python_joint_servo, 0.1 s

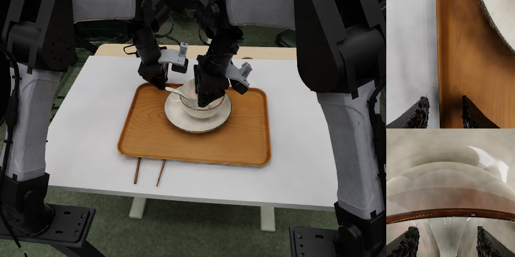R joints 36 125 103 -60 -19 113, 334 -1 67, -9 34 -93, -97 -23 1, 50. L joints -20 133 108 -60 9 69, 429 125 25, 2 -17 -99, -100 0 -2, 31. Camera -167 -67 560, 62 12 -78, 11 -99 -6
right.servo_j([0.621, 2.183, 1.790, -1.048, -0.339, 1.967])
right.gripper.move(0.050)
left.servo_j([-0.350, 2.315, 1.877, -1.045, 0.150, 1.200])
left.gripper.move(0.031)

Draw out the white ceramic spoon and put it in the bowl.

right.gripper.move(0.055)
left.servo_j([-0.350, 2.315, 1.877, -1.044, 0.150, 1.200])
left.gripper.move(0.032)
